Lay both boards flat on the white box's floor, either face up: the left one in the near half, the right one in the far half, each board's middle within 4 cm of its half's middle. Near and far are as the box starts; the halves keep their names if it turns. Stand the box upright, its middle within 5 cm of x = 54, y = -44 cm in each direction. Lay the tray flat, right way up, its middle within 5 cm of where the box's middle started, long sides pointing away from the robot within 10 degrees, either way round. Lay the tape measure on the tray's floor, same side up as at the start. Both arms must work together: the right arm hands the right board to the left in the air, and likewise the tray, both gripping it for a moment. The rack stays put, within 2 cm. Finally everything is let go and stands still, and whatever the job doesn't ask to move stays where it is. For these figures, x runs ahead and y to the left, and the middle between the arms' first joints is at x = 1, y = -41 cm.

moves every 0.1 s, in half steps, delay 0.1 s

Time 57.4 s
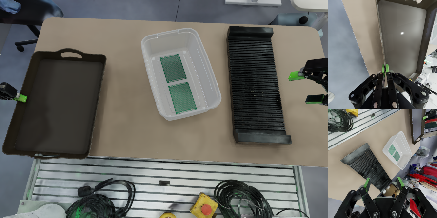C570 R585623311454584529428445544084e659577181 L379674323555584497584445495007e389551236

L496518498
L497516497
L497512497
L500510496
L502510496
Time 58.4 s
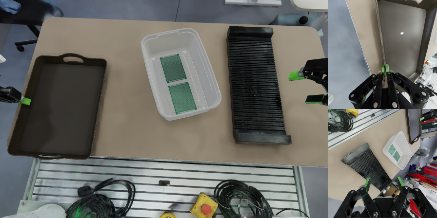C570 R585623311454584529428445544084e659577181 L378681323555584497584445495007e388553242

L502502496500500500517
L502500496500500500517
L502502494500500500516
L501504494499500502507
L500504496
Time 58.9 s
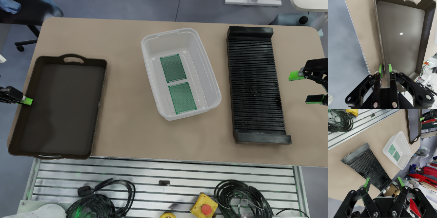C570 R585623311454584529428445544084e659577181 L378681323555584497583445496024e388553242

hold
hold
hold
hold
hold
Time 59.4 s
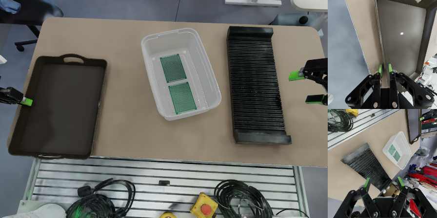C570 R585623311454584529428445544084e659577181 L378681323554584497584446496024e388552241

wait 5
L480466502
L458434502
L486422477498506504540
L530440454498512510540
L564472451498512514540
L557486457501508513540
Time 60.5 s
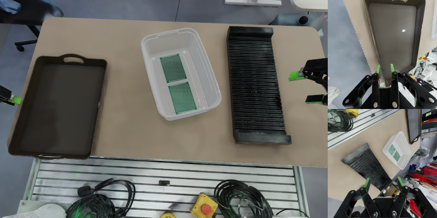C570 R585623311454584529428445544084e659577181 L379667317550587494586450491040e389550228

L550498460500508511533
L553494462500508511524
L556490461500508511516
L554490460501508509507
L554492460500508511500
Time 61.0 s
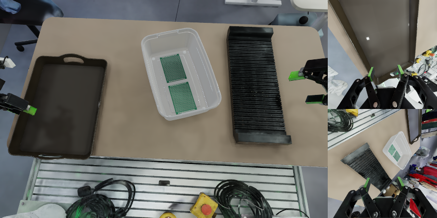C570 R585623311454584529428445544084e659577181 L393665307540591490590459484078e391550210

L554492460500508511500
L558492462500508511500
L556492461499508508500
L554492460498508510500
L554490460498508510500
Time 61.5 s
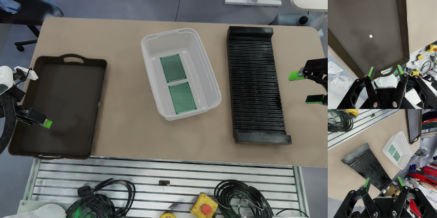C570 R585623311454584529428445544084e659577181 L407663296530595487592468477077e392553195

L557492459501508509500
L557494459499508508500
L559494460499508508500
L559494460499506508500
L559494458499506506500
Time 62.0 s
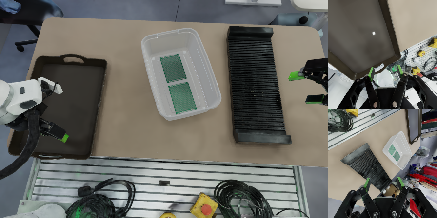C570 R585623311454584529428445544084e659577181 L422661286520597485592476470077e392557184

L557496459499508506500
L559496460499506506500
L561496459499506506500
L559498458498506506500
L559498460498506506500
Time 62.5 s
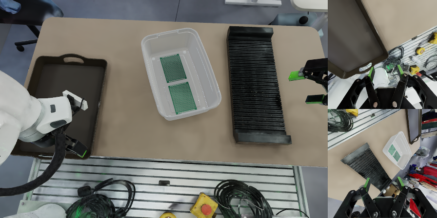C570 R585623311454584529428445544084e659577181 L436660275512598484592483464077e389560178

L560500461498506506500
L561498459498506506500
L559500458498504506500
L560502461498504504500
L561504459498506504500
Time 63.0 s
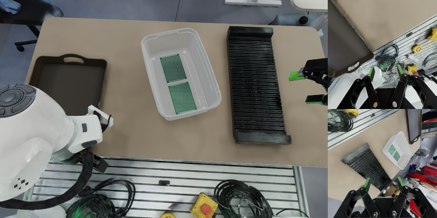C570 R585623311454584529428445544084e659577181 L451660265505598483591489460077e387560178

L560504461498504504500
L561504459498504504500e513490514
L561504459498504504500
L560506461498504504500
L563508459
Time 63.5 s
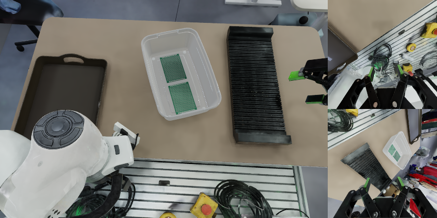C570 R585623311454584529428445544084e659577181 L465662254500599483589493456077e389558181

L561508459498502504500
L559508458498504504500
L563506459
L560508461497502501500
L559510458498504504500
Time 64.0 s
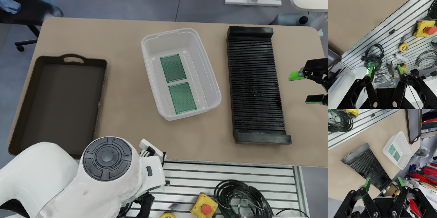C570 R585623311454584529428445544084e659577181 L480664244496599483588495454077e394555188

L562508457
L560508461498502504500
L558508462498502504500
L560510461498504504500
L560510462498504504500
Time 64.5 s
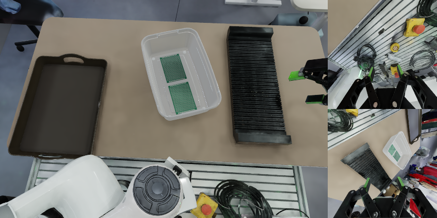C570 R585623311454584529428445544084e659577181 L495666233493598483587498451077e402552197

L552526466
L547538470498502504500
L542546472
L531552483
L515560496
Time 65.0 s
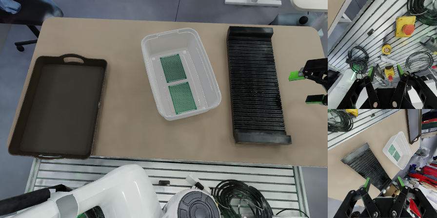C570 R585623311454584529428445544084e659577181 L507675225490598483586500449077e412551211

L505562498
L508540497
L505530498
L503528499
L501530498
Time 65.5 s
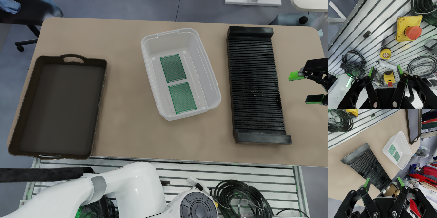C570 R585623311454584529428445544084e659577181 L508687225490598483586500449077e419552225

L503524499
L503516499
L503516497
L503516499
L502516501
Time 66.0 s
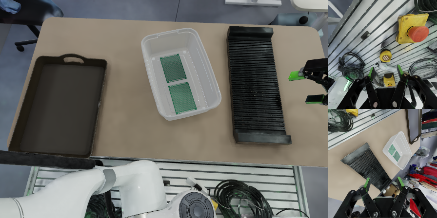C570 R585623311454584529428445544084e659577181 L508692224490598483586500449077e422553231

L501516498
L501512498
L503506499
hold
hold
